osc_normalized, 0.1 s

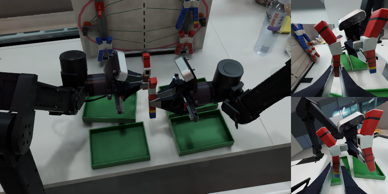R 262 28 156, -5 100 3, 97 5 -26, 16. L 339 45 147, 6 -99 -10, -98 -4 -19, 16. Camera -148 109 715, 60 -8 -79, -14 -99 0

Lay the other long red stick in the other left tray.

[0.000, 0.000, 0.000, 0.000, 0.000, 0.000, 1.00, 0.003, 0.001, 0.004, 0.000, -0.006, 0.002, 1.00]
